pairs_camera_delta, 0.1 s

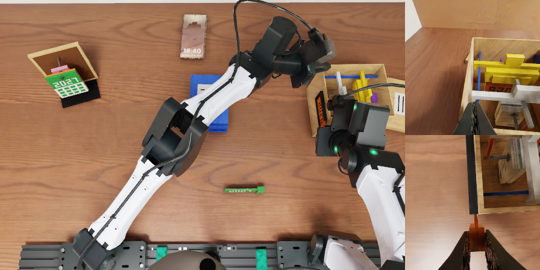R 303 -7 828, -1 -24 97, 100 -1 1, 12. L 304 -169 840, 95 3 32, 8 94 -34, 0. Camera 883, 0 -34 -94

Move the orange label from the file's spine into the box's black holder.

R: position x=+0 y=-3 z=+3 rotation rx=+0.0 ry=+0.0 rz=-0.1 grip=-2 | L: position x=-4 y=+12 z=+27 rotation rx=-2.8 ry=-2.5 rz=+0.6
